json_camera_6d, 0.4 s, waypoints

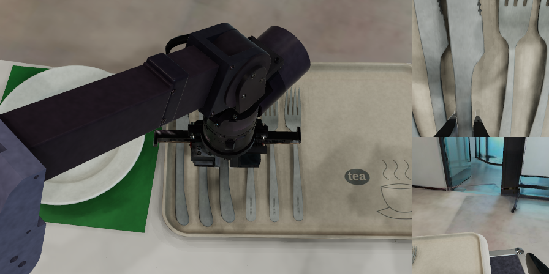R 298 50 479, 10 -85 52, 99 10 -1, 88. L 25 32 702, 0 38 93, 100 1 0, 13. Camera 678, 0 -45 -89
{"right": {"position": [0.298, 0.050, 0.479], "rotation": [0.045, -0.515, -0.856, 0.994, 0.105, -0.010], "gripper": 0.088}, "left": {"position": [0.025, 0.032, 0.702], "rotation": [0.013, -0.927, 0.376, 1.000, 0.014, -0.001], "gripper": 0.013}}

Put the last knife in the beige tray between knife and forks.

{"right": {"position": [0.299, 0.050, 0.478], "rotation": [0.045, -0.514, -0.856, 0.994, 0.105, -0.011], "gripper": 0.088}, "left": {"position": [0.027, 0.036, 0.711], "rotation": [0.017, -0.928, 0.372, 1.000, 0.017, -0.004], "gripper": 0.000}}
